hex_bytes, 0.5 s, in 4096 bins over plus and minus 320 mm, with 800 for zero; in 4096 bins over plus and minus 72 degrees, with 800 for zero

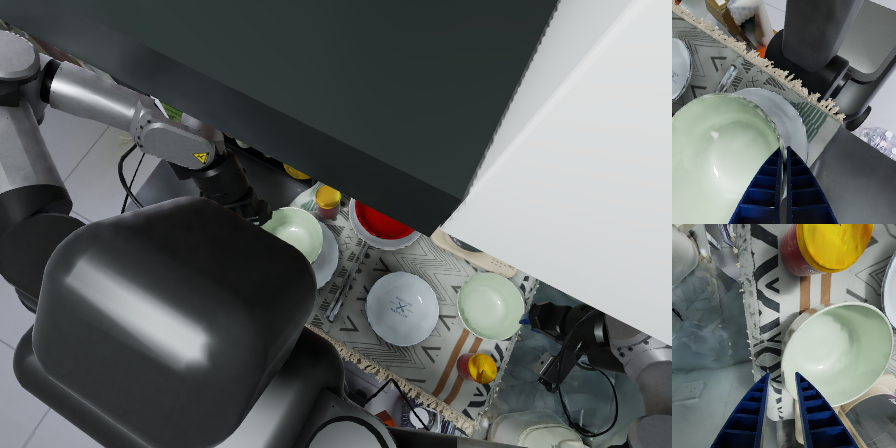R 406 859 48, -14 99 9, -86 -17 49, 26. L -171 837 209, 23 84 -49, -97 19 -14, 4. Camera 963, 0 96 30, 100 0 0

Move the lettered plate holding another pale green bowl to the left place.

800800800800800800BDC8027EA82F808809809FFF
